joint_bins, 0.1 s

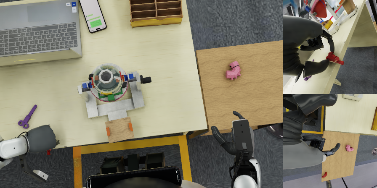R joints 40 -28 10 -121 -2 -34 17, 230 -323 181, 72 54 -43, 35 -82 -45, 95, tips 83 39 135, 80 155 143, 46 91 76, 21 106 83, 1 113 79. L joints -28 39 -75 -62 -82 28 -21, 246 286 13, 25 5 -97, -24 97 -1, 23, tips 58 -112 95, 57 -140 125, 32 -104 59, 13 -114 66, -8 -116 61. Camera 140 -43 1233, 20 -2 -98, -12 -99 0

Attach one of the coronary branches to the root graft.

128 128 128 128 128 128 128 255 128 128 128 128 128 128 128 128 128 128 128 128 128 128 128 127 130 128 124 129 125 127 0 128 128 128 128 128 128 128 128 128 128 128 128 128 128 128
